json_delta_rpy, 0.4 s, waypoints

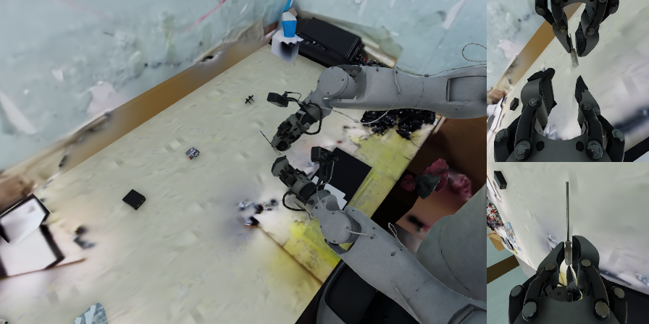R 508 6 89, 34 58 -74, -24 -71 -66, 10. L 448 51 88, 95 -29 -13, -30 -68 -66, 27. Camera 221 476 754, 39 -43 -81, -75 -66 0

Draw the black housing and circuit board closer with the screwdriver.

{"right": {"position": {"x": 3.5, "y": -3.1, "z": 1.4}, "rotation": {"roll": 0.9, "pitch": 1.0, "yaw": -2.8}, "grip": 0.00}, "left": {"position": {"x": 2.6, "y": -11.4, "z": -4.9}, "rotation": {"roll": -0.1, "pitch": 0.1, "yaw": 0.2}, "grip": 0.21}}
